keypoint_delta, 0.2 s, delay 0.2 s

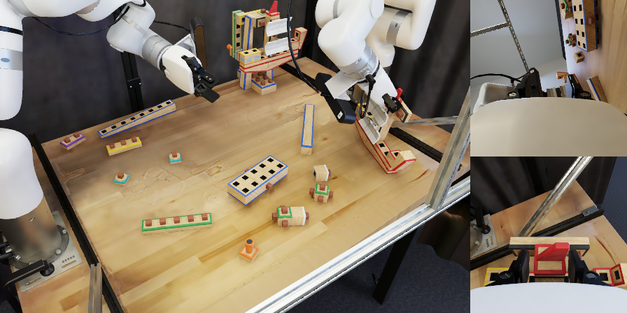R 401 522 855, 66 70 26, 22 15 -96, 44. L -56 511 884, 75 23 -62, 0 94 34, 49. Camera 700, 0 64 77, 100 0 0

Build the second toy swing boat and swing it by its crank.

R486484494499500505501501496 L488499487486538517498529494
